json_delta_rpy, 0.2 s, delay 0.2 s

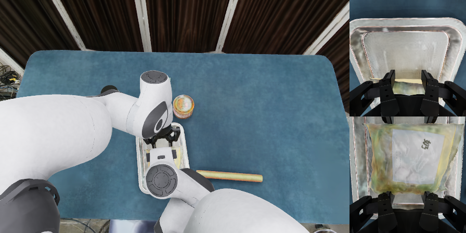R 314 31 30, 12 2 -99, 19 -98 1, 46. L 429 52 39, -31 -5 -95, 17 -98 -1, 46. Camera 230 -2 849, 36 2 -93, 7 -100 1

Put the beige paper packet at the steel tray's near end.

{"right": {"position": {"x": 2.4, "y": 1.3, "z": 2.9}, "rotation": {"roll": 0.1, "pitch": -0.1, "yaw": -0.1}}, "left": {"position": {"x": -1.9, "y": 3.5, "z": 1.7}, "rotation": {"roll": 0.2, "pitch": 0.0, "yaw": 1.0}}}
